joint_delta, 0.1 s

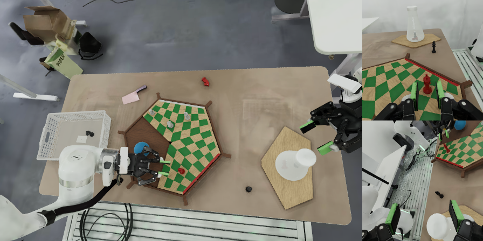R joints -7 19 -19 -91 45 52 -104, 458 -410 261, -47 81 -36, 80 22 -56, 77. L joints -17 0 -10 -143 -100 119 145, 386 4 114, -1 -96 -28, -100 1 0, 28. Camera 296 -200 853, 33 21 -92, 8 -98 -19

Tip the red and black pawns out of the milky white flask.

R440569507476566452358499 L500499500499501500499499
